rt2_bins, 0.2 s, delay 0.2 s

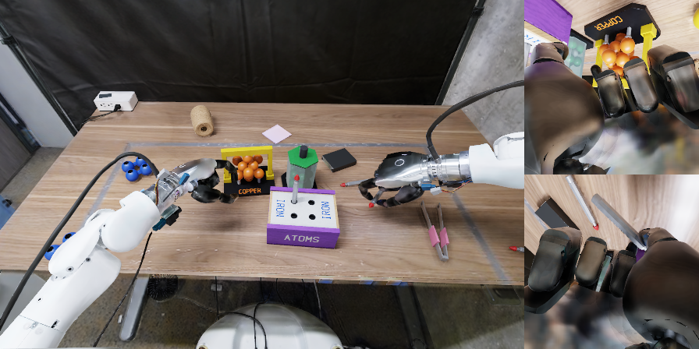R 460 -251 74, 7 11 -99, -65 -75 -13, 8, tips -17 -151 236, -17 -170 237, -3 -138 146, 20 -138 142, 36 -148 131. L 468 102 115, 16 -64 -75, 99 9 14, 38, tips -32 143 230, -32 189 231, -6 148 137, 11 154 131, 27 162 117. Camera 30 23 631, 68 1 -73, 1 -100 -1

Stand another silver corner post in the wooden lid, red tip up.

0 125 141 139 151 138 113 255 128 128 128 128 128 128 128 128 128 128 128 128 128 128 128 128 128 128 128 128 128 147 128 128 128 128 128 128 128 128 128 128 128 128 128 128 128
